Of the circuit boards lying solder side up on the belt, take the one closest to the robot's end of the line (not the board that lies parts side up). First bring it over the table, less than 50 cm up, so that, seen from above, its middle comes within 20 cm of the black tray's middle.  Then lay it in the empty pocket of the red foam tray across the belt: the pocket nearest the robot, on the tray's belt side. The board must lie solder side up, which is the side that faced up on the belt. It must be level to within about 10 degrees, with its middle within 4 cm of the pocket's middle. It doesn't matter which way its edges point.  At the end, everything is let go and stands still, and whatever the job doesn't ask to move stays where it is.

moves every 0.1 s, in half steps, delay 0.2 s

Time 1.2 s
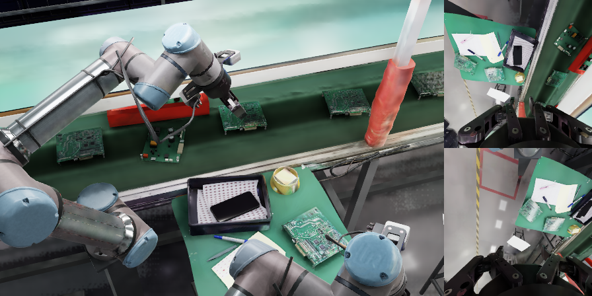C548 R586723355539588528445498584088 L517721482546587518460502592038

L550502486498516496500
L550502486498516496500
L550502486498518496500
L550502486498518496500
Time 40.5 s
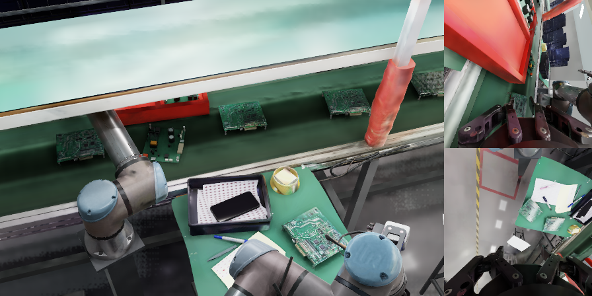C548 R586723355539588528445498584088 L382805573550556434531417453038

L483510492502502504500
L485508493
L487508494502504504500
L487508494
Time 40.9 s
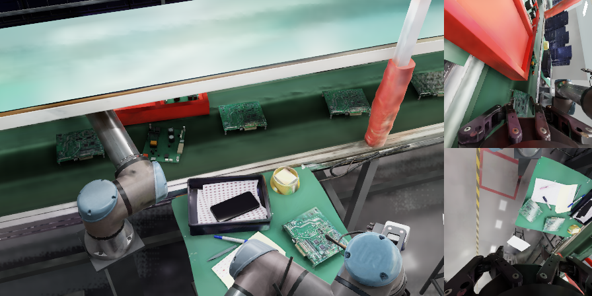C548 R586723355539588528445498584088 L380807572549557434532418453038

L488506496
L488506496
L490506497
L493506497503502502500
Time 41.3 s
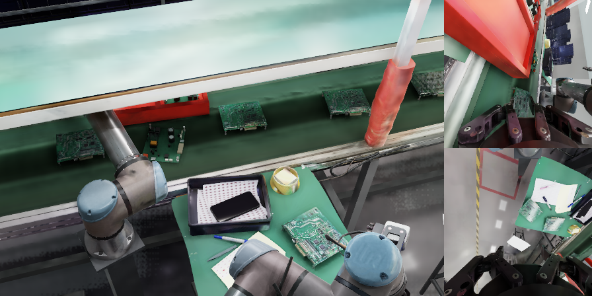C548 R586723355539588528445498584088 L379808572547558434532418452038

L493506497
L493506497
L493504497
L493502497
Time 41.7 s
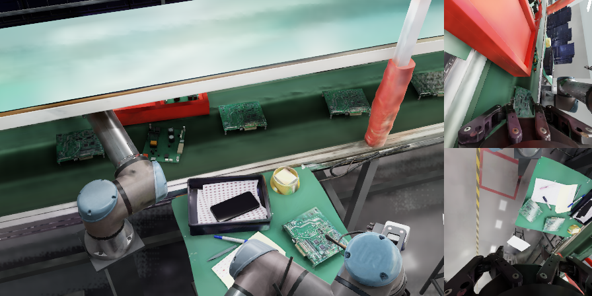C548 R586723355539588528445498584088 L378809571546559434532419451038

L494502498500502503500
L494502498
L493502499
L493504499
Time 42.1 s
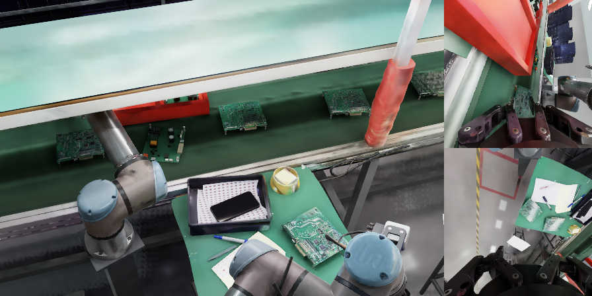C548 R586723355539588528445498584088 L377809571546559434532419451038

L493504499
L494504498
L496504499
L498504499
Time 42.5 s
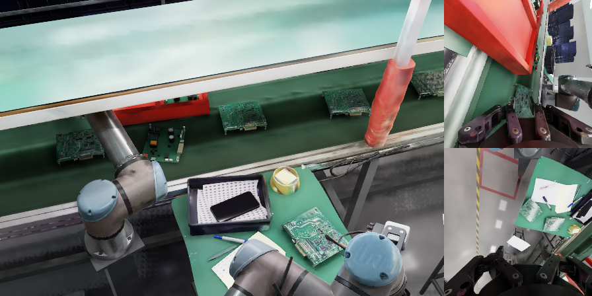C548 R586723355539588528445498584088 L376809571545559433533420450038

hold
hold
L502512494502504501500
L506520487502508501500
L509528482502512501500
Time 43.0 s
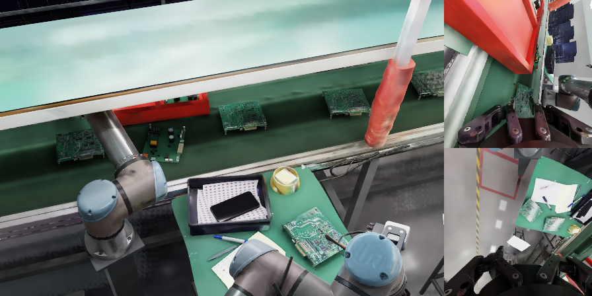C548 R586723355539588528445498584088 L376809570545560433533420450038

L512528479502514501500
L514528476502514501500
L514530473500512500500
L515530471500512500500
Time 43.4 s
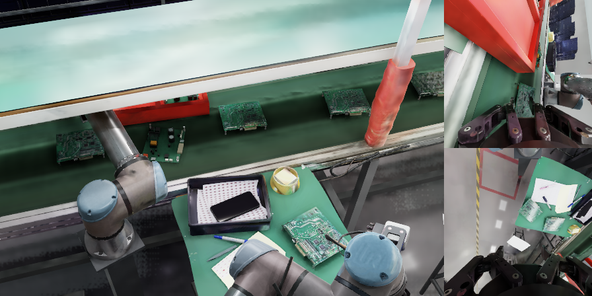C548 R586723355539588528445498584088 L377813568542560432531420449038

L517530470500512500500
L514522476500510500500
L514516473500508500500
L517510470500506500500
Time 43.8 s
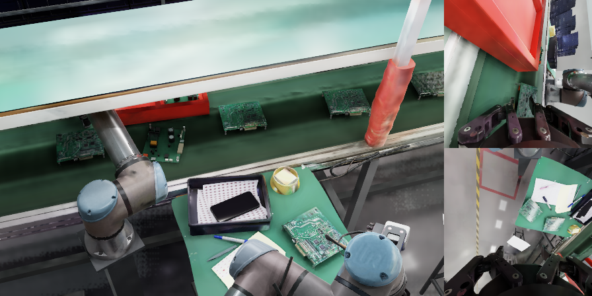C548 R586723355539588528445498584088 L379817564538560430528420447038

L515506471
L516502474
L511492480498502499500
L507484485497502495500
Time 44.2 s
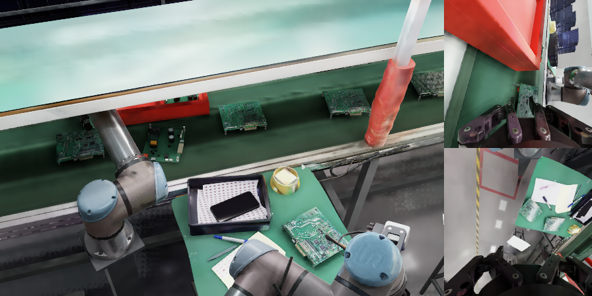C548 R586723355539588528445498584088 L380819561537559429527420447038

L506468487493504489500
L504456485488504483500
L502444484485504480500
L502438481483504476500
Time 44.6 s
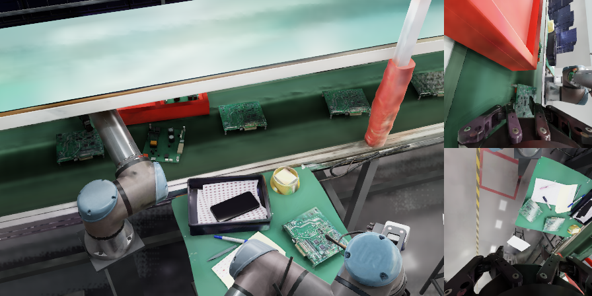C548 R586723355539588528445498584088 L381817559538557427524418448038

L503440480483504476494
L503442477483504476494
L504454483488504483474
L502466488492502488474
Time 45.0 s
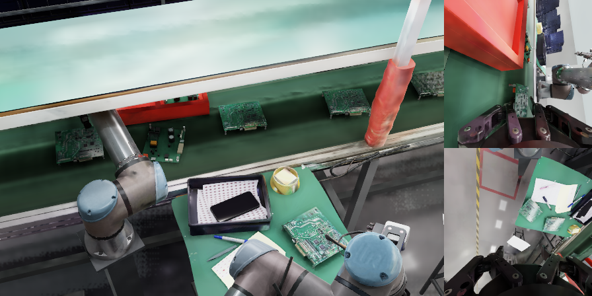C548 R586723355539588528445498584088 L382811557541548422515412454038

L501476493497502495467
L501482496497500498468
L500486497500500500481
L500488497500500500488
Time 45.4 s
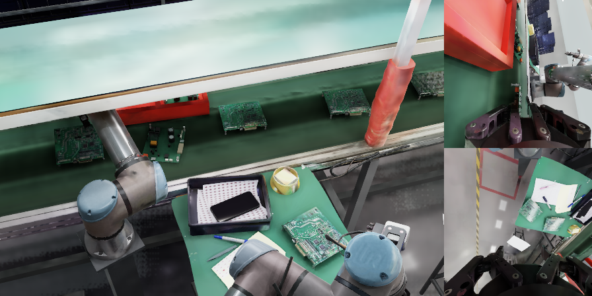C548 R586723355539588528445498584088 L382807555543543421510410457012

L500482500499496502495
L500476503497490500495
L496458517492476501495
L493440531486462502495
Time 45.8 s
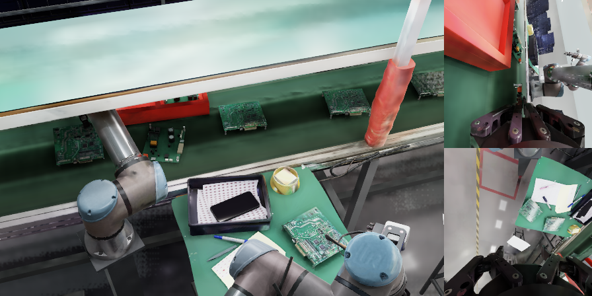C548 R586723355539588528445498584088 L382806555543543421511410458005

L488418554483452502496
L482402570480446502496
L477392587480448502496
L473388594482450503496
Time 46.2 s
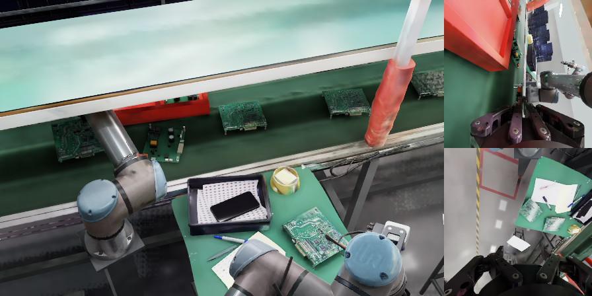C548 R586723355539588528445498584088 L381798559555539426517408465004

L478412575486464502496
L486438553490476502496
L492464529494486501496
L496480515497494500496
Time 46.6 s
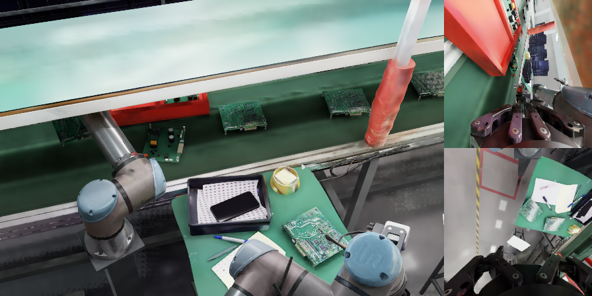C548 R586723355539588528445498584088 L378787569568535435524406475004

L499490507
L499494504
L500496503
hold
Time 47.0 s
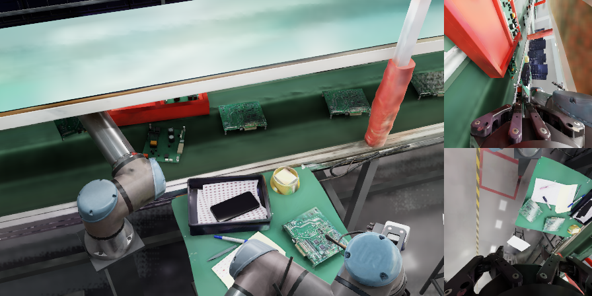C548 R586723355539588528445498584088 L378785571569534437525406477004

hold
hold
hold
hold
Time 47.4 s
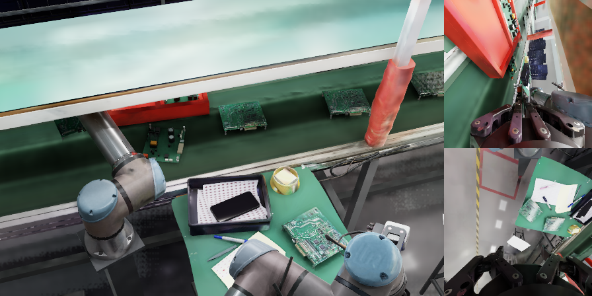C548 R586723355539588528445498584088 L378784571570534437525406477004

L509502502
L531500509500506500496
L566498520500514500496
L610496532500524497496
L658494539500534497496
L707490542498544496496
L752490537499552494496
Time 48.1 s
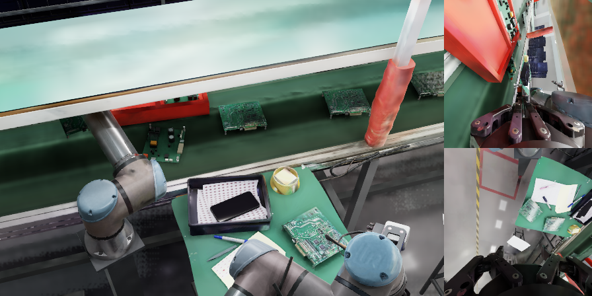C548 R586723355539588528445498584088 L387784574565534432523406475004

L706492527498542496496
L736490512499548494496
L767490493498554496496
L718490490498544496496
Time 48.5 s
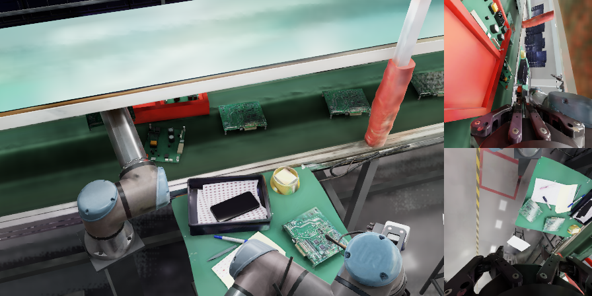C548 R586723355539588528445498584088 L414783578551532420516405472004

L758490468498554496496
L788488441497560495496
L735490447498550496496
L767488416497556495496
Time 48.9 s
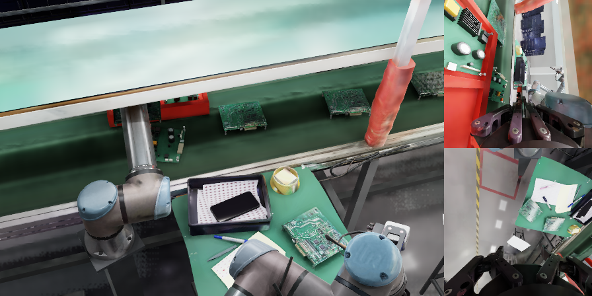C548 R586723355539588528445498584088 L444782576534531411508405470004

L695492433498542496496
L731490398497550498496
L759488362495558496496
L711490380497548498496
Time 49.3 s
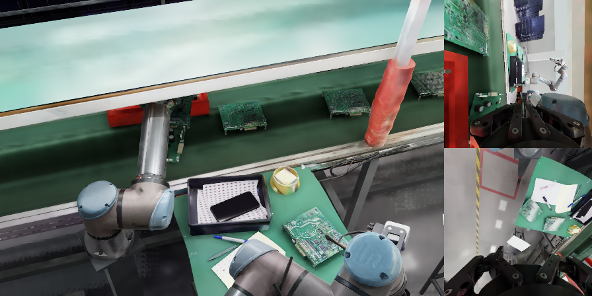C548 R586723355539588528445498584088 L473781568514529405500404470004

L733488343495556496496
L666492379497542498496
L686490344497548498496
L695490310495554496496
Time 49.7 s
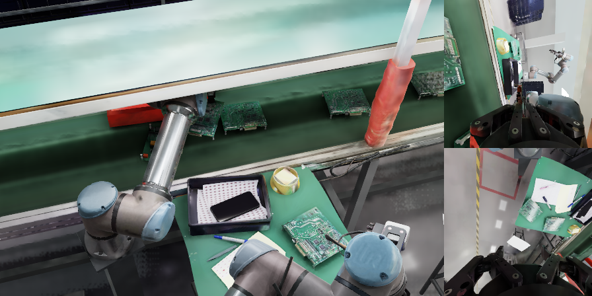C548 R586723355539588528445498584088 L501779551493528404493404473004

L656492340497544498496
L661490311496548499496
L652490297496550499496
L617492338496540499496
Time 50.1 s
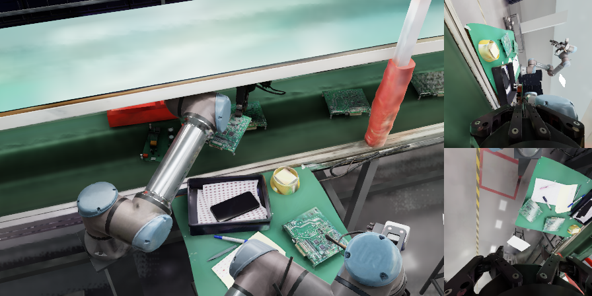C548 R586723355539588528445498584088 L522778532475526407486404476004

L613492324496540499496
L599492325496540499496
L589492328496538499496
L574494344497534500496
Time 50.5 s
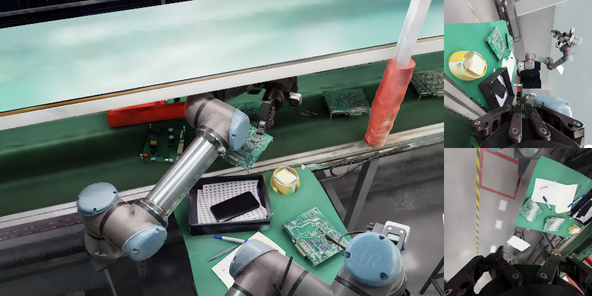C548 R586723355539588528445498584088 L537778510458525413482403481004

L553494379497526500496
L534496419498516499496
L519498454500510500496
L510498475
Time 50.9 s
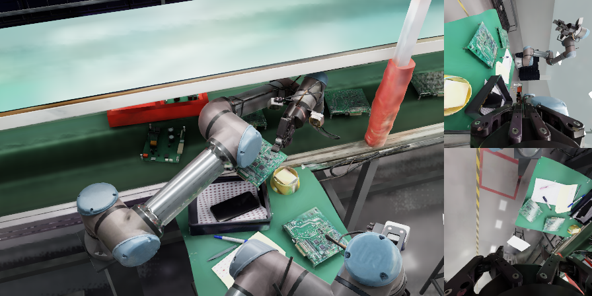C548 R586723355539588528445498584088 L545777493447524419480403485004

L504500488
L502500494
hold
hold
